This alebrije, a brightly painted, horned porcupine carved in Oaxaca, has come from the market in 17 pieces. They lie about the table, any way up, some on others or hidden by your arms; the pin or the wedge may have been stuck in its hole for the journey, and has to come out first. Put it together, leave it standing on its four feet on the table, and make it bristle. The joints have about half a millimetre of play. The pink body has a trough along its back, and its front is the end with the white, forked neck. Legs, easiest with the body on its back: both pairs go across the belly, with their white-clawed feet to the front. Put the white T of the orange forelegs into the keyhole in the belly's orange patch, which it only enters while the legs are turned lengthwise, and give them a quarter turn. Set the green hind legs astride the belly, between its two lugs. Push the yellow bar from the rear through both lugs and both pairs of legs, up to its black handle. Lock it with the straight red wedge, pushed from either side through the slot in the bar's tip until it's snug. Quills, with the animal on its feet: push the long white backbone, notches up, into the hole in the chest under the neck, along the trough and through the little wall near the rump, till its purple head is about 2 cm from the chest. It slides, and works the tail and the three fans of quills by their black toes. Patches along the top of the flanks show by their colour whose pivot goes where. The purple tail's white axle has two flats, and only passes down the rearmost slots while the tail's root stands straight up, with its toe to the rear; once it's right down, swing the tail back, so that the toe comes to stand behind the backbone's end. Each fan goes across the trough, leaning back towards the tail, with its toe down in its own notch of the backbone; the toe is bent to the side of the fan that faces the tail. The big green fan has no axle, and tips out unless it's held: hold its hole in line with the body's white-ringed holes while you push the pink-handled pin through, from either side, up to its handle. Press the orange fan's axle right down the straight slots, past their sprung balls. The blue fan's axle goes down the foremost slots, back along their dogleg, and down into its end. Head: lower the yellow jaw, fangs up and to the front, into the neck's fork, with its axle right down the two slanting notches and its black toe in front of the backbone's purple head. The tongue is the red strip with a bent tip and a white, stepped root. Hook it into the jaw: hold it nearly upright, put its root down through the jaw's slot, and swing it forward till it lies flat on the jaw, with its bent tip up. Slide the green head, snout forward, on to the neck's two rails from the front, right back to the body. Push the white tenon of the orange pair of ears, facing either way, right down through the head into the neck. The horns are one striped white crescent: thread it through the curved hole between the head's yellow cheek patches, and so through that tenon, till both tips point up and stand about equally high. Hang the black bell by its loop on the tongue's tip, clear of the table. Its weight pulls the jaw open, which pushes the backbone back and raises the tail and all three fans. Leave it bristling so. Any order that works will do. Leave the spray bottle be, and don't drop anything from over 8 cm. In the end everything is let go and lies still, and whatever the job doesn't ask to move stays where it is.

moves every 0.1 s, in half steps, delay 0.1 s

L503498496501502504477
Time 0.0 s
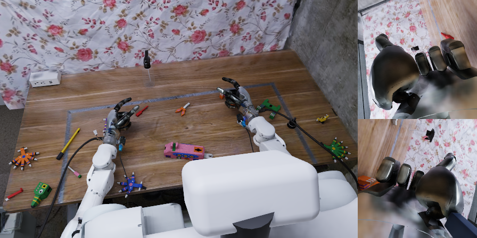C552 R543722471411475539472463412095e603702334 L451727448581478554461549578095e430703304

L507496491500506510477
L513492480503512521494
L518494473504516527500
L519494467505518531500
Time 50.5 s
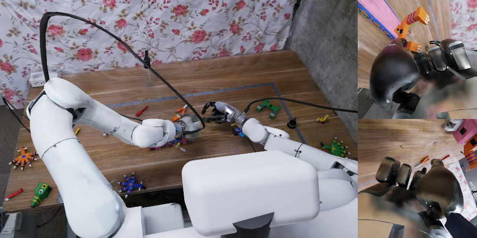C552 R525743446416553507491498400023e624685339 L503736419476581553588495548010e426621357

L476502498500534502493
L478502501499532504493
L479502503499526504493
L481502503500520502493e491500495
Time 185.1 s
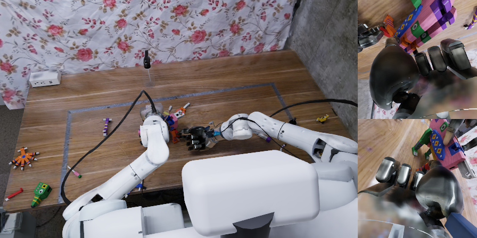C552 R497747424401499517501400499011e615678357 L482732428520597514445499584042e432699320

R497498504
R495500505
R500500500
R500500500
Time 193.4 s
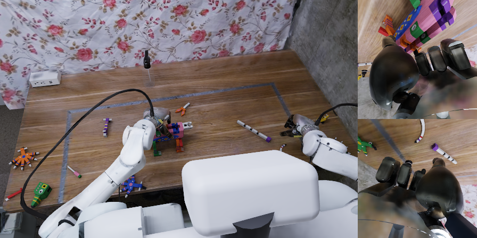C552 R605734420463587532435500424033e647659302 L487733420524597506480499598060e420695308

R489548508
R484566512
R487554508e487538520
R485550508498500500500e484546514
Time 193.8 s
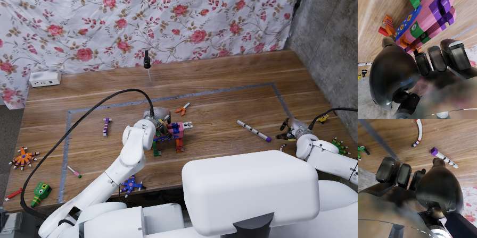C552 R603743422463587532436501423033e646662307 L487733420524597506480499598060e420695308

R484550510
R485550508
R489532506
R491526507
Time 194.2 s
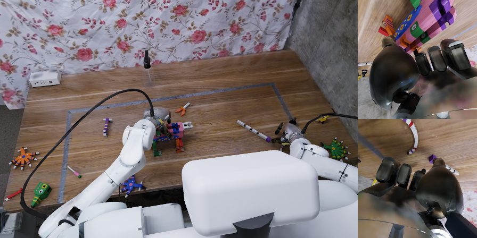C552 R600752423463588531435500424033e644669310 L487733420524597506480499598060e420695308

R491522509
R491522507e485530504
R491518505e488528502
R493516503
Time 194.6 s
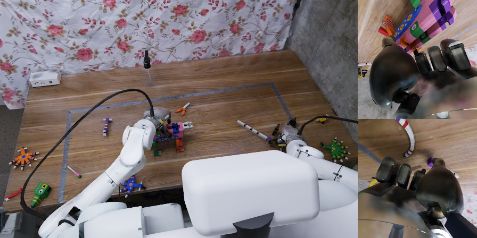C552 R599756425463588532436501423033e642673311 L487733420524597506480499598060e420695308

R493514503
R493512505
R493512503
R495510503
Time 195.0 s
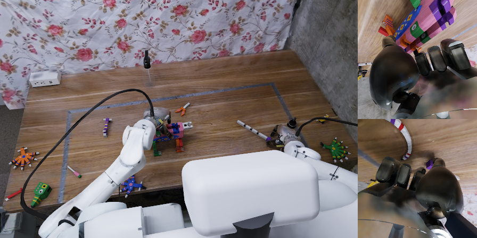C552 R598759425463588531435500424033e640675311 L487733420524597506480499598060e420695308

R496506501
R496502501500502500469
R498502500500502500469
R498500500500500500491
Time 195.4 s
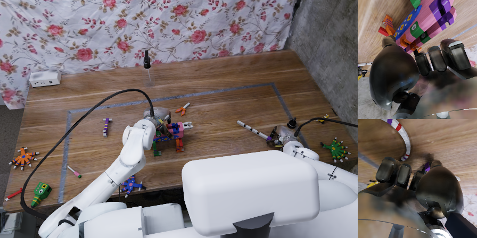C552 R598760426464588531435500424013e640676312 L487733420524597506480499598060e420695308

R498500500500500500491
R498500500500500500491
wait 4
R500494500 L498492498
R498486500 L496484497
R488470502500492500491 L493470493499502504500
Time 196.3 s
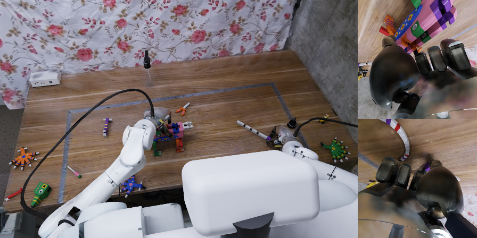C552 R597759426464588531435500424013e640676312 L488732420524597506480499598060e419695308

R477458505500486500491 L488458488499506506500
R458456510502476500491 L491458478500516512460
R442464511502468502491 L497468469499524520460
R435470512500464500491 L499482465498528524487
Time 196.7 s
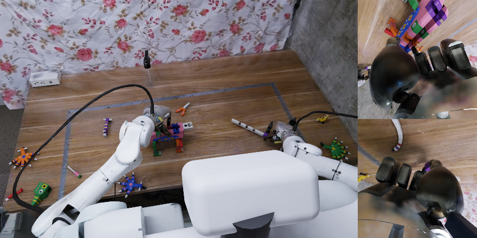C552 R590752426459588526445500416013e642670314 L487726415519598502489500599029e416692309

R437472513500464500491e504482513 L501486470498530524500
R462482508500478500491e498504498 L499492484500518516500
R462482508502480502491 L498492488500518516500
R446478510502470502491 L501496478497526522500
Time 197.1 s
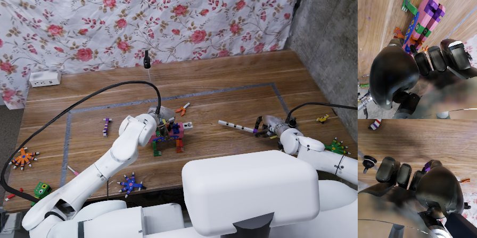C552 R579748428454587517464499407013e643666317 L488724409505600499506501600020e411686312

R462482510502478500491 L500494486498518516500
R464482511500478500491e493516505 L499490492500518514500
R446480508498468500491e491524509 L500494484499524520500
R460478512502480502491 L498496490500518516500
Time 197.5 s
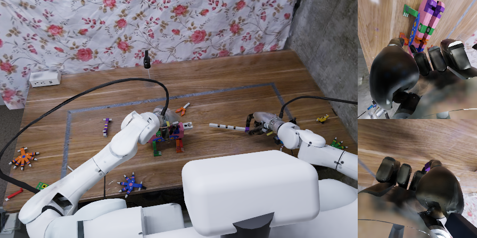C552 R569745428452587507483499401013e643666319 L489724405493600497521505598020e410683315

R463476518504480503491 L499494494500518516500
R444480509500468502491 L500496486497524520500
R460482510500478500491e485524516 L501496492498518514500
R461482514502480500491e481530517 L501494496500518514500e494472527
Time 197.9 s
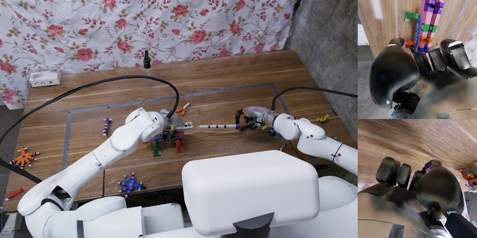C552 R560741430451587498501499400013e641669323 L489724402480598497535510593020e409679319

R442480509502472502491 L500498490499526520500e494466536
R438482511502476502491 L498496490498530526500
R444492508500486502491 L497494495498530526500
R460500500500492502491 L503494496498530524500
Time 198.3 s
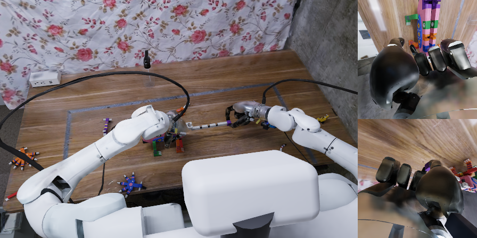C552 R550738432451587491517500401013e637674328 L489725398466594500549518585020e409675325

R472502498 L505496497498530524500
R488502498 L505498497498530524500e510458550
R496502499 L504498499498532524500e510452552
L497494506500532526500
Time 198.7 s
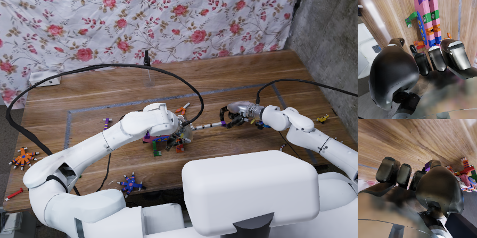C552 R545738431451586490519500402013e635676330 L490726395451587506563530572020e412671334

L499494508500530524500
L504500503498530524500
L504502503496532524500e524450552
L505502505496532524500e526440555
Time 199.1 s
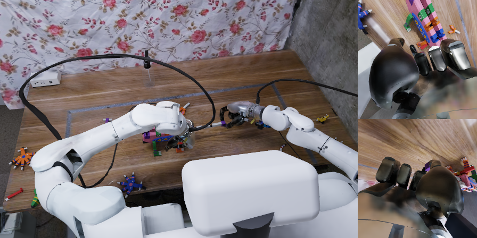C552 R545738432451586490519500402013e635676330 L490727395440578517571543556020e416665342

L498496516500530526500
L499498518500530526500
L502504510498532526500e539450547
L502506510498532524500e540442545
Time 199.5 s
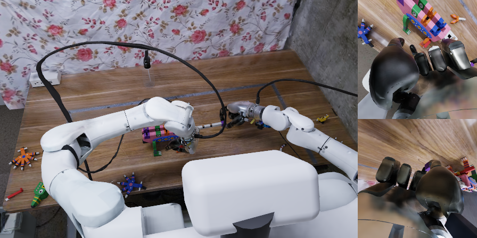C552 R545738432451586490519500402013e635676330 L490729395432567529573557538020e422657351

L497500518500532526500
L497502522500532526500
L501508518498532524500
L501510520498532524500e555450535
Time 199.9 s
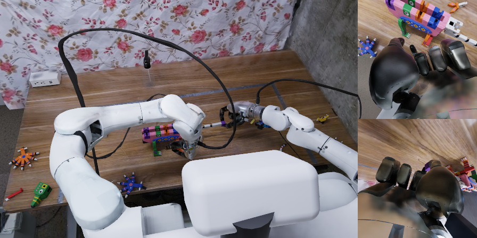C552 R545738432451586490519500402013e635676330 L490731397430556544568570520020e431649358

L501512520498530526500e560444534
L495502530501526522500
L500500528502518514500
L499504518500514512500
